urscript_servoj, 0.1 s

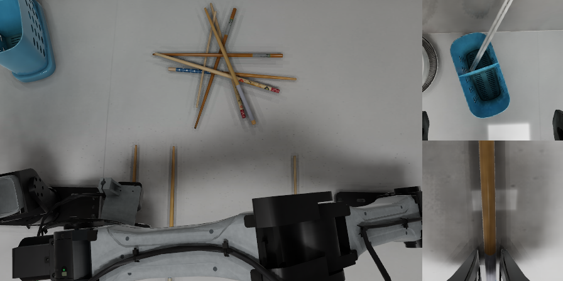R joints 97 139 118 -70 0 97, -59 153 13, 0 -1 -100, 0 -100 1, 18. L joints 12 78 98 -84 6 12, 278 352 294, 45 -2 -89, -2 -100 1, 98. Camera -2 6 712, 18 1 -98, 2 -100 -1
servoj([1.6951, 2.4272, 2.0612, -1.2157, -0.0074, 1.6951]) # right
rq_move(208) # right
servoj([0.2153, 1.3605, 1.7085, -1.4666, 0.1120, 0.2091]) # left
rq_move(0) # left

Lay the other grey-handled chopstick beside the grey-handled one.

servoj([1.6950, 2.4191, 2.1039, -1.2590, -0.0064, 1.6950]) # right
rq_move(209) # right
